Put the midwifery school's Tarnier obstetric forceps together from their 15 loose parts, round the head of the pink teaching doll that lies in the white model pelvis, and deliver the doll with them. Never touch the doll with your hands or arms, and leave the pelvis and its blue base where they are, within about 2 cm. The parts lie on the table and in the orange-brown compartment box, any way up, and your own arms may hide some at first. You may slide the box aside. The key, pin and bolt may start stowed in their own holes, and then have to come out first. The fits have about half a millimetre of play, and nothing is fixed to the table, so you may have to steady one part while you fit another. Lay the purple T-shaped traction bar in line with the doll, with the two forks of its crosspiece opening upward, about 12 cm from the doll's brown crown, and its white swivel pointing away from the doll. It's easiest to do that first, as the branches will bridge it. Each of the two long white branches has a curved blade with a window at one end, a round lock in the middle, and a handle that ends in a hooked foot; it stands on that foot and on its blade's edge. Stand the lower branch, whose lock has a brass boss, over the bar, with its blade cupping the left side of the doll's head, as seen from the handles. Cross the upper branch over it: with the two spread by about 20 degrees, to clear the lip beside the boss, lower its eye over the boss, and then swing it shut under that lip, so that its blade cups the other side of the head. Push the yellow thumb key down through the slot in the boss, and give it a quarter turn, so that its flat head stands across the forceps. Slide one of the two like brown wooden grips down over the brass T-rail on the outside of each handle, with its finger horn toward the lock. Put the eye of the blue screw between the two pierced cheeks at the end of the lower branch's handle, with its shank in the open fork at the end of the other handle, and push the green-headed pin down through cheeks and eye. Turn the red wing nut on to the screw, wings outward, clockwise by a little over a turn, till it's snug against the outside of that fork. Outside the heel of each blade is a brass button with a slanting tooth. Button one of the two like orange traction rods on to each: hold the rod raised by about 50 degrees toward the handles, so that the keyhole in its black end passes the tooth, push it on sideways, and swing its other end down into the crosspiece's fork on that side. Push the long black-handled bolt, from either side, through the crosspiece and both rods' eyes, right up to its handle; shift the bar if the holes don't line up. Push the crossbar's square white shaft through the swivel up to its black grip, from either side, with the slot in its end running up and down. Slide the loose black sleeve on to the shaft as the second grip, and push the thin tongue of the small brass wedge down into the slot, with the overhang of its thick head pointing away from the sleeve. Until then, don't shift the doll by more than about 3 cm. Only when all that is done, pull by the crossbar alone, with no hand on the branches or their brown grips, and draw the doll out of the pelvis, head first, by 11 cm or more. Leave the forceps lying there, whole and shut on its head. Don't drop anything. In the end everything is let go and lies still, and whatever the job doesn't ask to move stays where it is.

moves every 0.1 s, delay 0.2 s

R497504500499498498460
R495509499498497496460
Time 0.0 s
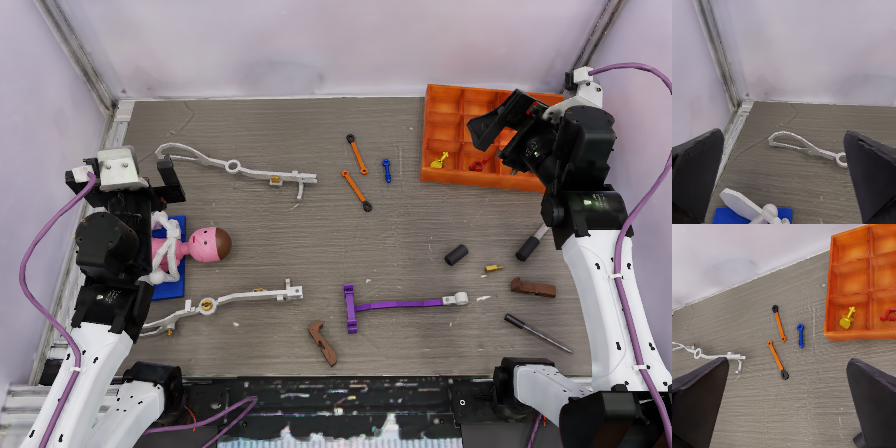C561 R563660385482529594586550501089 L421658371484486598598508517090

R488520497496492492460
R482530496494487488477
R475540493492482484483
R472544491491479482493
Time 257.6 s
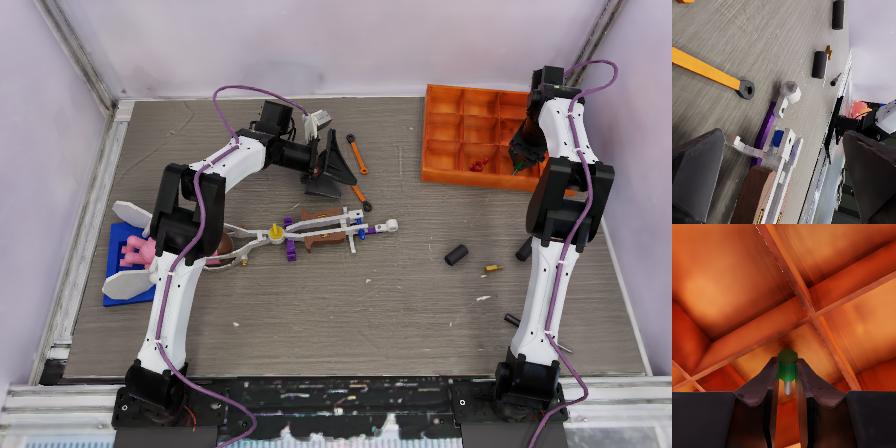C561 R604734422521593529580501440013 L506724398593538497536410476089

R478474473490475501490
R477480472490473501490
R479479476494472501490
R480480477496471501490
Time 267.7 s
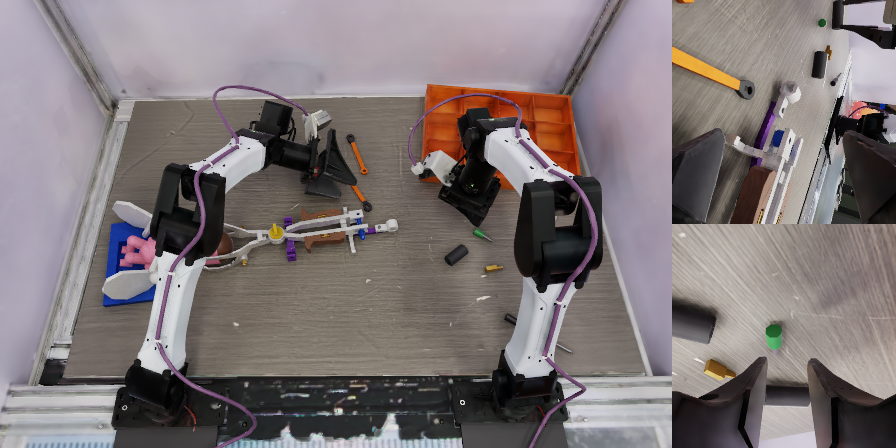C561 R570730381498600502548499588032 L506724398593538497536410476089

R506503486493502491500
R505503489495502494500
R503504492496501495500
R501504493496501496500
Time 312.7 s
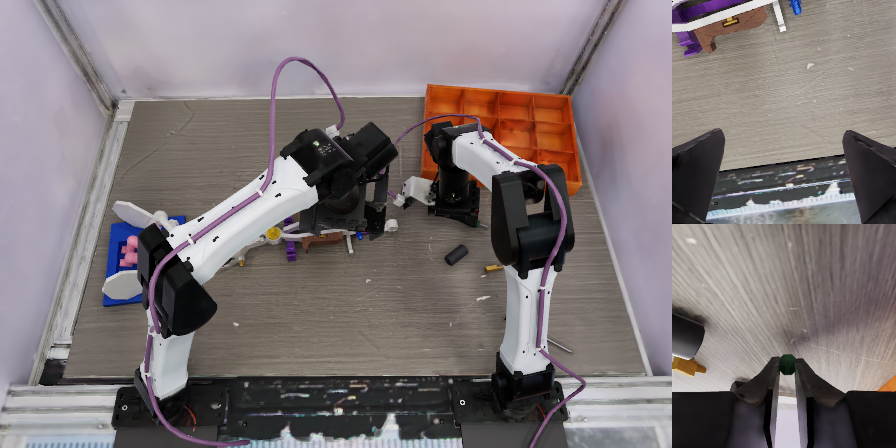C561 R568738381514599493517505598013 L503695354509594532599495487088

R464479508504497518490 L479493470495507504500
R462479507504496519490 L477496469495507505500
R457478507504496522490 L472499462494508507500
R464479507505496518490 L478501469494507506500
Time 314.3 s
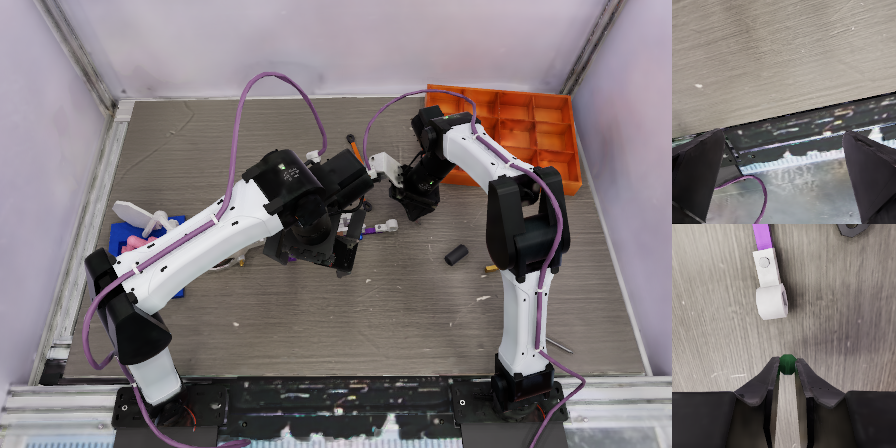C561 R534731383455589490504513599013 L491690337506597524597500475088

R451453504507492528490 L501498501
R450449502507491529490 L501498501
R456451503507492526490 L501498501
R455447502508491527490 L501498501
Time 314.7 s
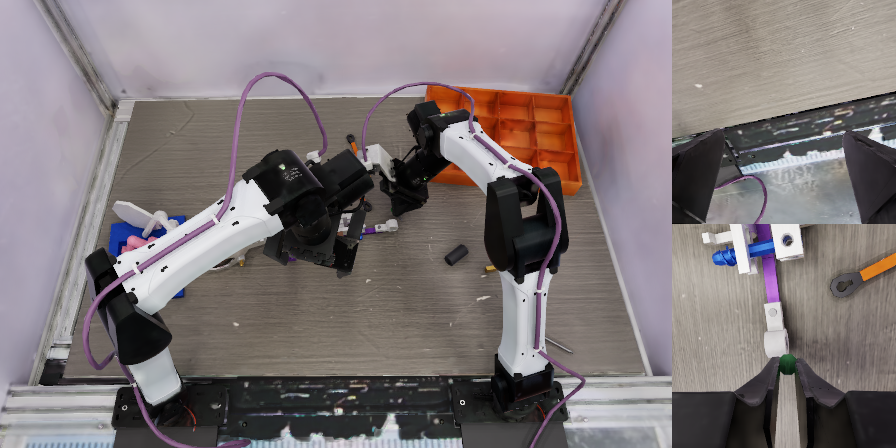C561 R523725383439578488497512599013 L491690337506597524597501475088

R456447500508491528490 L501498501
R459448500507492526490 L501498501
R461458499507492526490 L501498501
R464467499508492525490 L501498501
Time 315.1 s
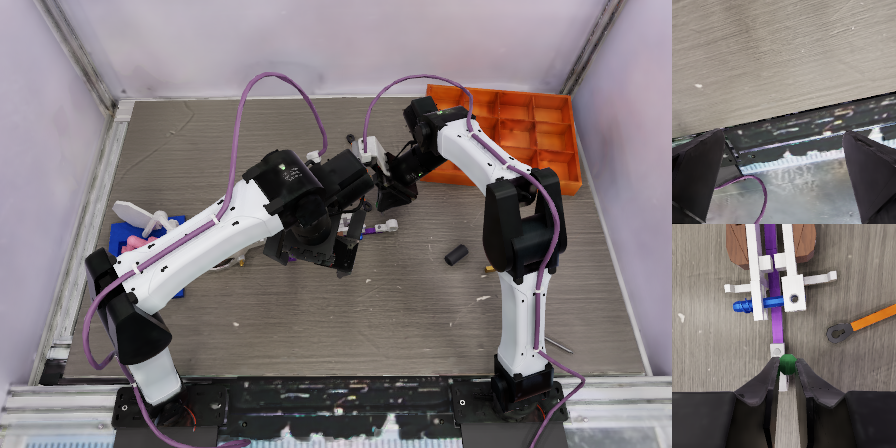C561 R516720383428568486491511599013 L491690337506597524597501475088

R468474499508493523490 L501498501
R475481498506494518490 L501498501
R480482499506495514490
R483482500506496512490
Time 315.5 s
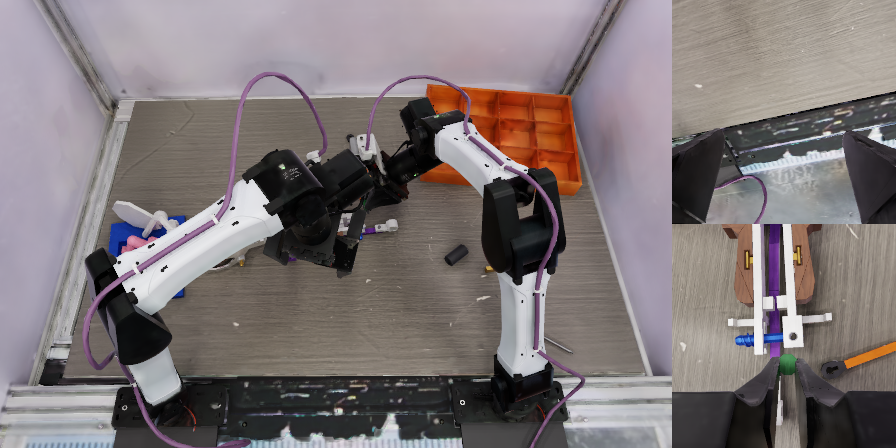C561 R510719382419557484486507599013 L491689337506597525597500475088

R485486499505496510490
R486488498504496509490
R486488499504496509490
R486489498504496509490
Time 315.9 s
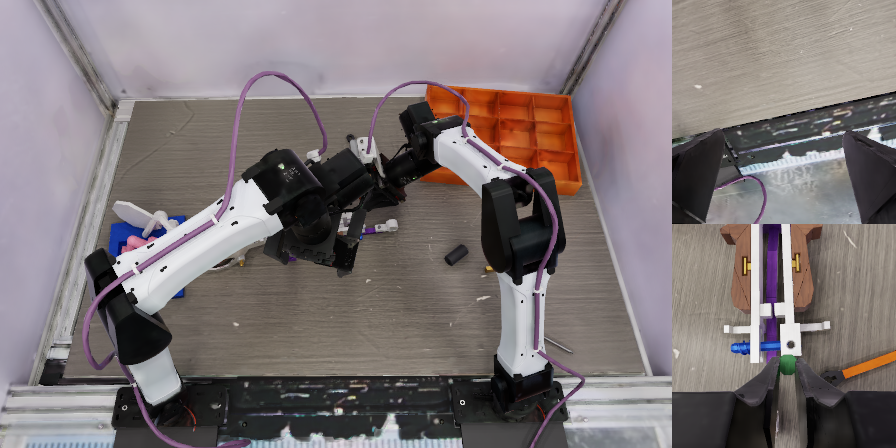C561 R509720383418555485485505599013 L491689337506597525597500475088

R487488497503496509490
R487487497502497509490
R487485497502497509490
R487485497502497508490
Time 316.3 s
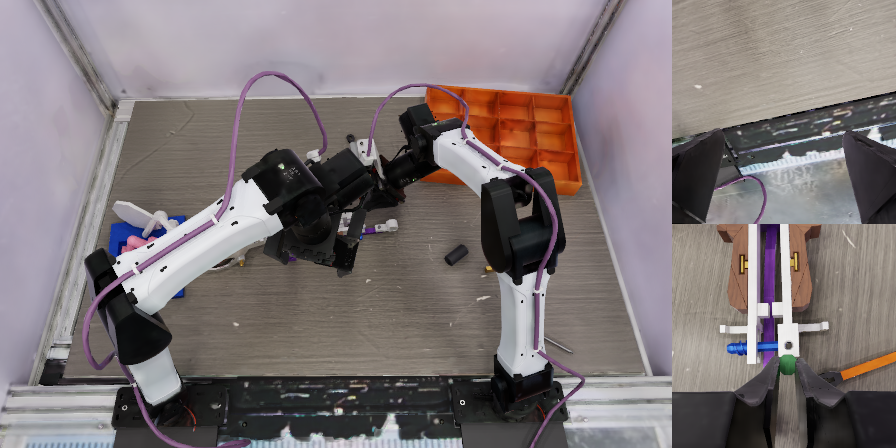C561 R509721383418555485485503599013 L491689337506597525597500475088

R487484497502497508490
R489484497502497507490
R492486498501498506490
R493487498501498505490
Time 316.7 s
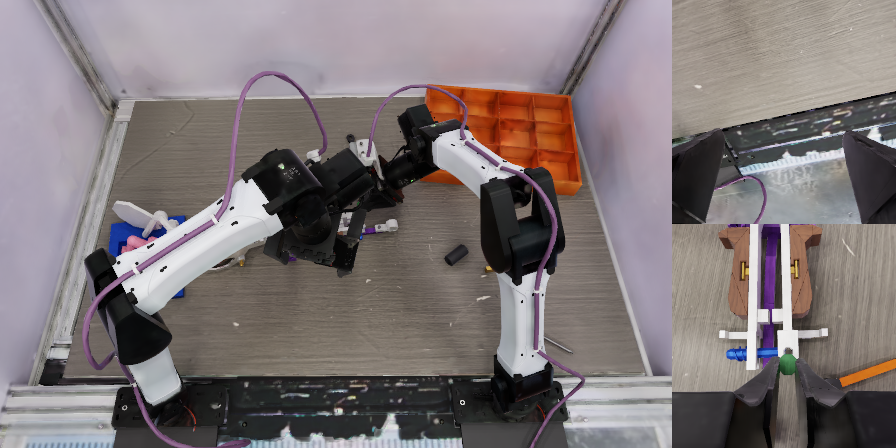C561 R508720383417553485484502599013 L491689337506597525597500475088

R494488499501498504490
R496490500502499503490
R497491500
R498493501
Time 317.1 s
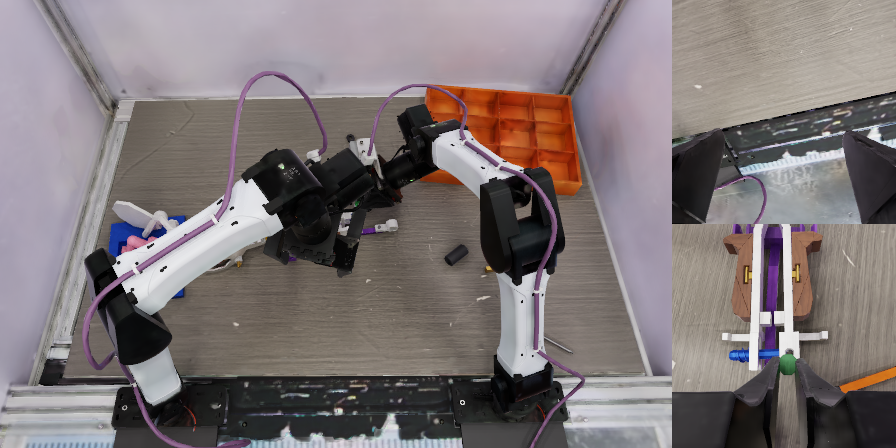C561 R506719382415550484482502598013 L491689337506597525597500475088

R499498501
R503504503
R506506504500502497490
R506506504500502497490
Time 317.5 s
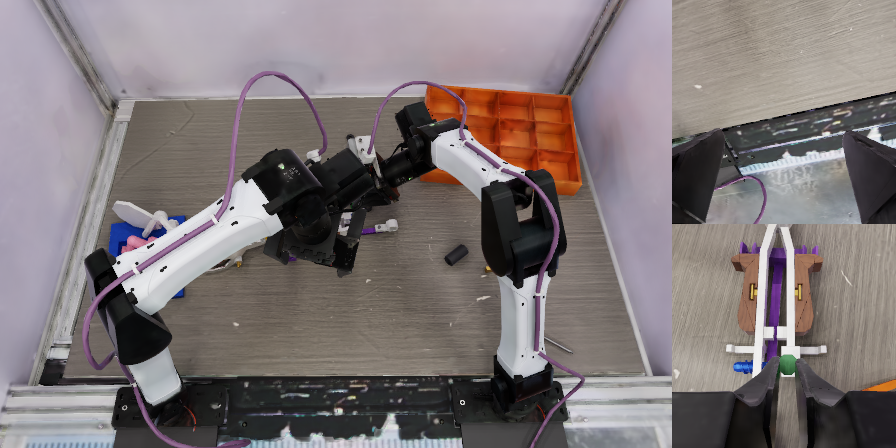C561 R504715381413547483480500598013 L491689337506597525597500475088

R506506504500502497490
R505506504500501497490
R504506503500501497490
R503505502
R503505501
R502504501
R501503500
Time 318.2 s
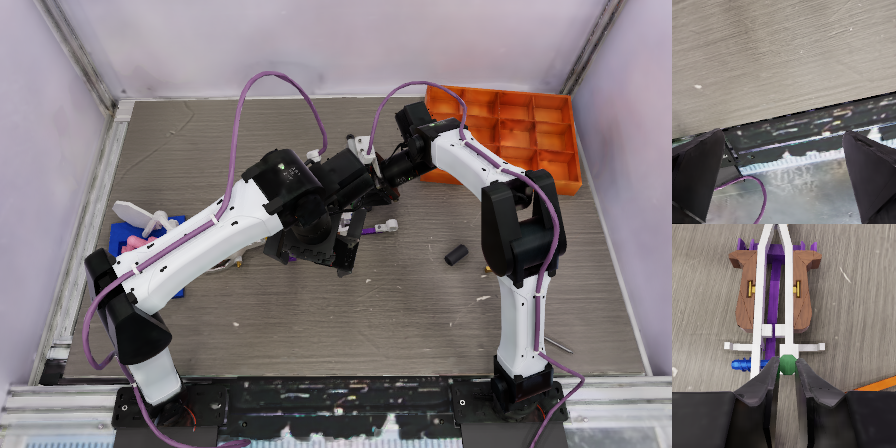C561 R505716381414548483481499598013 L491689337506597525597500475088

R501502500
R501502500
R501502500
R501503499
